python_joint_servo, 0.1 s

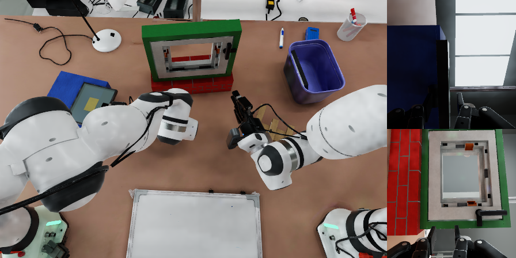R joints 50 24 4 -149 -148 96 84, 447 -149 162, 93 38 1, -2 0 100, 31. L joints -71 53 16 -101 44 79 118, 411 330 114, 24 97 1, 0 -1 100, 40. Camera 0 2 927, 38 0 -93, 1 -100 1
right.servo_j([0.874, 0.410, 0.072, -2.596, -2.576, 1.670, 1.474])
right.gripper.move(0.031)
left.servo_j([-1.231, 0.920, 0.288, -1.768, 0.776, 1.375, 2.052])
left.gripper.move(0.040)

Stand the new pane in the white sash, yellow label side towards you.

right.servo_j([0.875, 0.410, 0.072, -2.596, -2.576, 1.670, 1.474])
right.gripper.move(0.032)
left.servo_j([-1.221, 0.901, 0.274, -1.788, 0.784, 1.382, 2.042])
